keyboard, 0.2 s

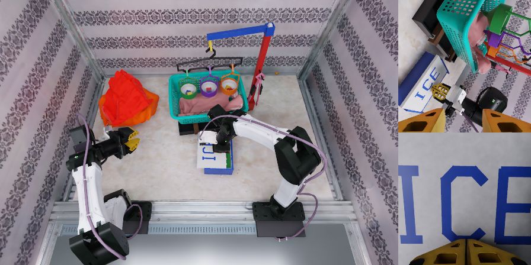R 60 865 413, -25 97 0, 3 0 100, 0. L -244 711 392, 68 39 62, 6 -88 48, 26. Camera 945, -1 87 50, 100 2 0

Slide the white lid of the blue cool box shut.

R> d7 L> x1
